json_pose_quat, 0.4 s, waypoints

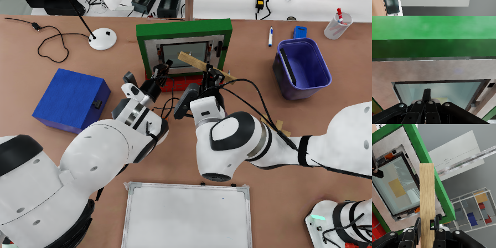R 430 -65 321, 98 2 -18, 18 -38 91, 24. L 559 69 185, 88 -48 5, -4 2 100, 1. Camera 0 2 927, 38 0 -93, 1 -100 1
{"right": {"position": [0.430, -0.065, 0.321], "rotation": [0.350, 0.635, 0.434, 0.536], "gripper": 0.024}, "left": {"position": [0.559, 0.069, 0.185], "rotation": [0.623, 0.594, 0.350, 0.370], "gripper": 0.001}}

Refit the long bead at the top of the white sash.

{"right": {"position": [0.487, 0.000, 0.277], "rotation": [0.409, 0.413, 0.570, 0.581], "gripper": 0.000}, "left": {"rotation": [0.622, 0.594, 0.351, 0.369], "gripper": 0.000}}
